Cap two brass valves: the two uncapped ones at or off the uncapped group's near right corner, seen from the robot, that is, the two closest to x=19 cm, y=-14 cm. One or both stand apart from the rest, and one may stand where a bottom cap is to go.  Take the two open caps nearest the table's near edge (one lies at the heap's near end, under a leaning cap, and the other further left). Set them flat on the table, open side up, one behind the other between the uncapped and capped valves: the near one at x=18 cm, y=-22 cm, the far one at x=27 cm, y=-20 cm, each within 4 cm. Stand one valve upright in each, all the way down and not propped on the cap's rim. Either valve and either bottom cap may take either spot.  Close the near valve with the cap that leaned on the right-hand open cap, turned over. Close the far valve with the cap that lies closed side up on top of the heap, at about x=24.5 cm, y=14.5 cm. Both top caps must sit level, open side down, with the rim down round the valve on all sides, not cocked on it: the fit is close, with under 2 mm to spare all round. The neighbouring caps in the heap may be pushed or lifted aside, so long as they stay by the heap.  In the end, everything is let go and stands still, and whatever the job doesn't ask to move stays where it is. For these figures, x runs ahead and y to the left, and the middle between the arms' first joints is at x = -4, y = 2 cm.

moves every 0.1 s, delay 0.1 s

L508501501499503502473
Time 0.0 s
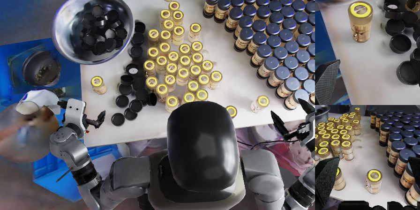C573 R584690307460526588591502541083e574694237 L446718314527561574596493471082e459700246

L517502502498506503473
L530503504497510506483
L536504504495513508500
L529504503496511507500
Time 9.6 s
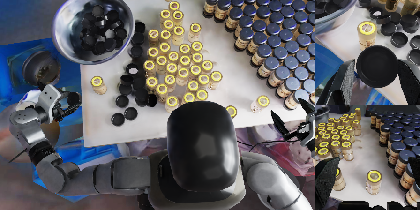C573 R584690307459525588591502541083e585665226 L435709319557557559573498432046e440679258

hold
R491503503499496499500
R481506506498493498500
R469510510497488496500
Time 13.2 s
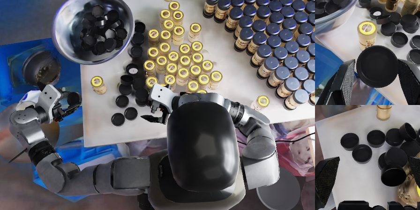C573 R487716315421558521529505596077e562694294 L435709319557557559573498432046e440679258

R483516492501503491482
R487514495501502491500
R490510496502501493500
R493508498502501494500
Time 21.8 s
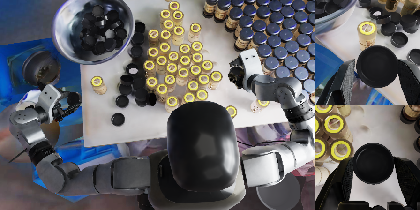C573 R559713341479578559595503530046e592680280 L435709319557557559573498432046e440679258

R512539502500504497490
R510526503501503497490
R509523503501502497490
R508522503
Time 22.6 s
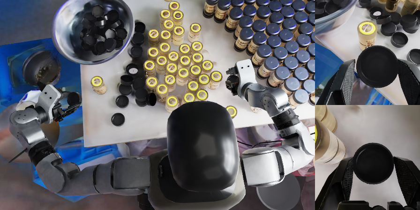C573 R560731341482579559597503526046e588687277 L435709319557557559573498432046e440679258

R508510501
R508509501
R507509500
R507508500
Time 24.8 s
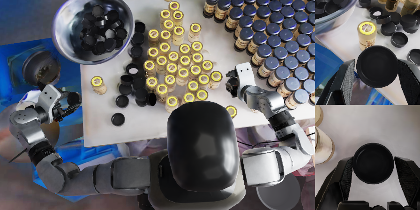C573 R562737342484579559597501524053e587688277 L435709319557557559573498432046e440679258

hold
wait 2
R500488498
R501476496
R500458491
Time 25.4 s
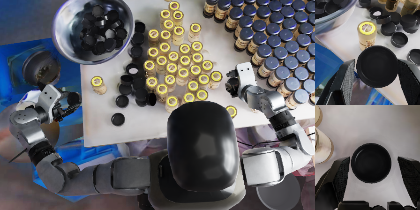C573 R563735341485579559597500524057e588688276 L435709319557557559573498432046e440679258

R500448487501499502500
R507451476506498504500
R514459467512497506500
R519472467517497506500
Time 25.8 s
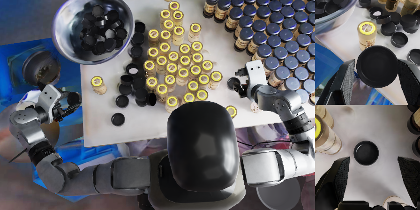C573 R567721334485579560597500524057e593682270 L435709319557557559573498432046e440679258

R518475478523497507500
R516481489521498504500
R516485491519497502500
R514490489516497501500
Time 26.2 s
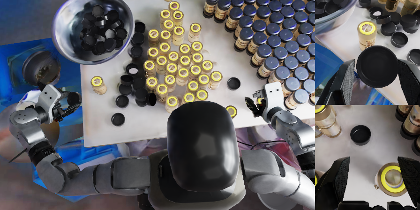C573 R574717323478565573597503526057e594678248 L435709319557557559573498432046e440679258

R515495486513498502500
R513496488511498501500
R509497491508498501500
R508499491505499501500
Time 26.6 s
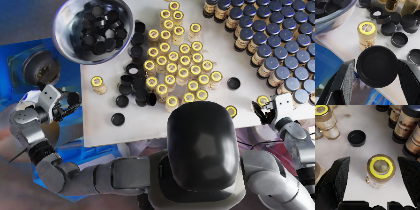C573 R578715319475553581596502528057e590678238 L435709319557557559573498432046e440679258

R506500492504499501500
R506501492503500501500
R506501492503500501500
R505502492
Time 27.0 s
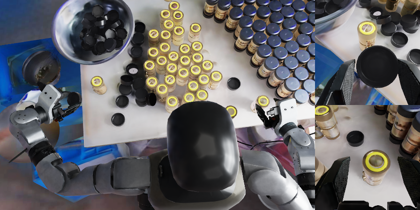C573 R580715317474549583595501530057e588678235 L435709319557557559573498432046e440679258

R505502492502500501500
R505502492502500501500
R504502493
R503502495
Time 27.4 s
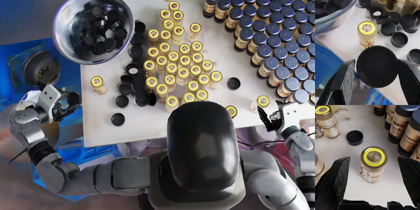C573 R582715315473546585595501530057e586678233 L435709319557557559573498432046e440679258

R501501496
R501502496
R501502496
R501501497
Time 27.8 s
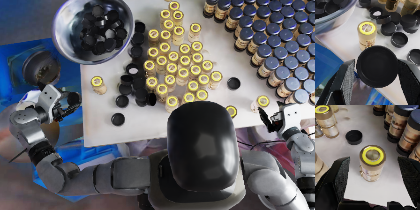C573 R582715315473545585595500530057e586678233 L435709319557557559573498432046e440679258

R500501498
hold
hold
hold
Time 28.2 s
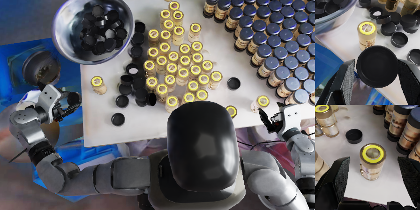C573 R582715314473546585595501530057e586678233 L435709319557557559573498432046e440679258

R500506502
R500511505
R500516506
R500517506
R498519510
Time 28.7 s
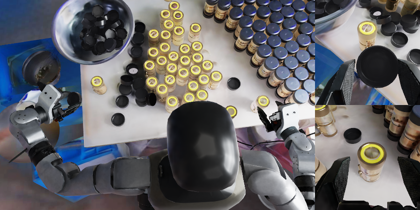C573 R582718316473545585596501530057e586681235 L435709319557557559573498432046e440679258

R495520514
R495516512
R496511508
R498506504499500499466
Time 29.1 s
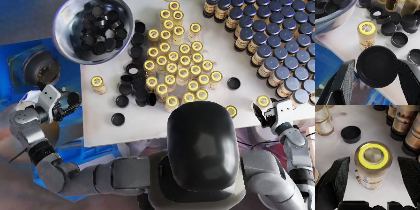C573 R581723320473545585595501530057e585685239 L435709319557557559573498432046e440679258

R499503502500500500466
R500502500500500500479
R500502500500500500482
R499502500499500500482
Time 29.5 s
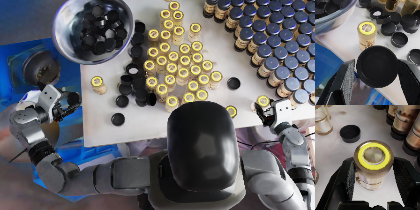C573 R581724321473545585595501530041e585686239 L435709319557557559573498432046e440679258

R499501501499500500482
R499491499
R499480498
R489477510497495499490
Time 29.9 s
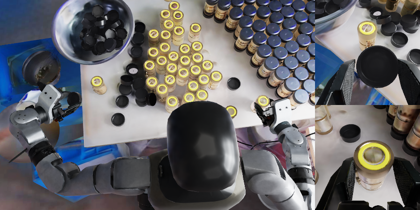C573 R581724320473548584595501530041e586685240 L435709319557557559573498432046e440679258

R479477526498491498490
R478482529499490498490
R477490525496491498490
R476495527494490498490
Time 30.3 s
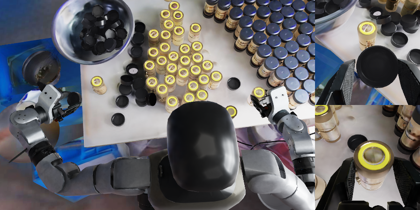C573 R575719327468553578592500538041e591683247 L435709319557557559573498432046e440679258

R472493531495488497490
R474495529494489498490
R479499524493491497490
R482498522494492498490
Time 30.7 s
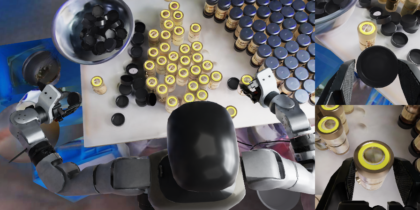C573 R566718337460560569586500550041e594683261 L435709319557557559573498432046e440679258

R485498518496493498490
R489497514497495499490
R491495513499496499490
R493493513500497499490
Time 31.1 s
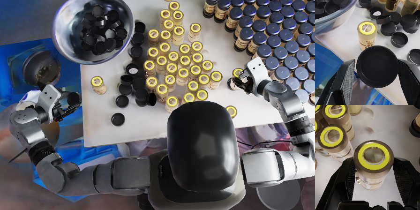C573 R561719342456566561582502557041e593683271 L435709319557557559573498432046e440679258

R493491513501497499490
R494491512502497500490
R495491511502497500490
R495490512503497500490
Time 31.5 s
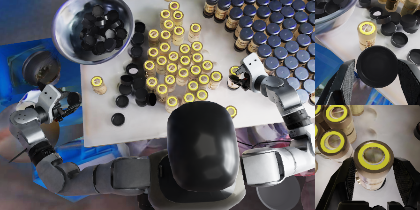C573 R559719344455568558581503559041e592682276 L435709319557557559573498432046e440679258

R494489512503497500490
R494489512503498500490
R495490510503498500490
R497489509504499501490
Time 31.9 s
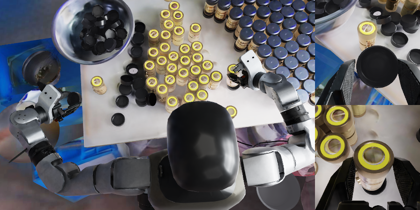C573 R558719345454570556579503561041e591682278 L435709319557557559573498432046e440679258

R499489508504499501490
R498488509505499501490
R498488509505499501490
R498487509505499501490
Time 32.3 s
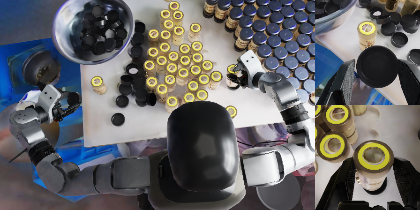C573 R558720345454570555579503561041e591682279 L435709319557557559573498432046e440679258

R498489507504500501490
R500492505
R500495503
R499497501
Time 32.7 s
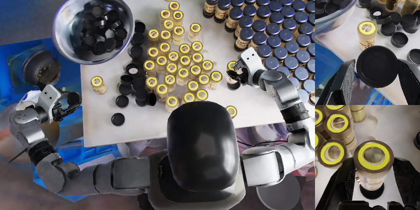C573 R557717347454568557579502562041e591682279 L435709319557557559573498432046e440679258

hold
hold
hold
hold
